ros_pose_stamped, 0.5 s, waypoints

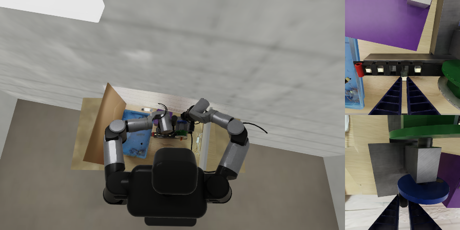R 433 -112 90, 0 17 -99, 2 99 17, 17. L 322 30 83, -1 0 -100, -2 -100 0, 10. Camera 66 -12 1362, 30 0 -95, 2 -100 1
right_pose: {position: {x: 0.4328, y: -0.1117, z: 0.0896}, orientation: {x: -0.008, y: -0.996, z: -0.084, w: 0.001}}
right_gripper: {position: 0.0169}
left_pose: {position: {x: 0.3222, y: 0.0304, z: 0.0831}, orientation: {x: -1.000, y: 0.009, z: 0.005, w: 0.002}}
left_gripper: {position: 0.0100}

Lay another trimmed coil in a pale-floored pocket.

right_pose: {position: {x: 0.4328, y: -0.1127, z: 0.0896}, orientation: {x: -0.008, y: -0.996, z: -0.088, w: 0.001}}
right_gripper: {position: 0.0000}
left_pose: {position: {x: 0.3233, y: 0.0280, z: 0.0761}, orientation: {x: -1.000, y: 0.009, z: 0.004, w: 0.001}}
left_gripper: {position: 0.0000}
